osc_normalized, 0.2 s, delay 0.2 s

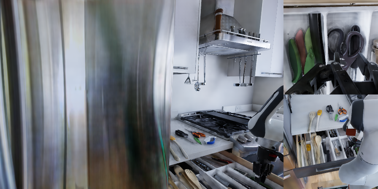R 365 -67 -64, 0 23 -97, -2 97 23, 36. Camera -43 724 427, 94 -33 -10, -33 -94 2

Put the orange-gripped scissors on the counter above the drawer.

[-0.020, 0.024, -0.105, 0.006, -0.001, -0.005, 0.20]
